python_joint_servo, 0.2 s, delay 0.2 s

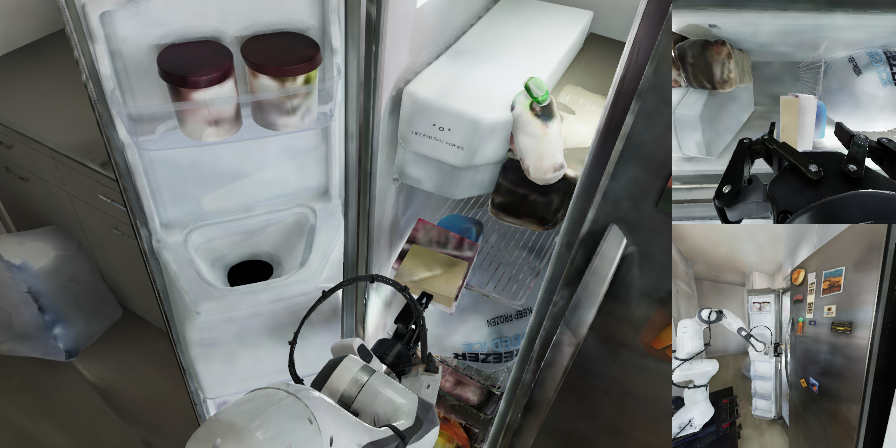R joints 80 12 -67 -132 -157 137 82, 684 108 82, 100 -5 -3, -3 -1 -100, 88. Camera 41 -87 905, 63 38 -68, 51 -86 0
arm.servo_j([1.391, 0.210, -1.172, -2.297, -2.748, 2.386, 1.433])
arm.gripper.move(0.088)

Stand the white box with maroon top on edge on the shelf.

arm.servo_j([1.415, 0.214, -1.188, -2.310, -2.758, 2.349, 1.463])
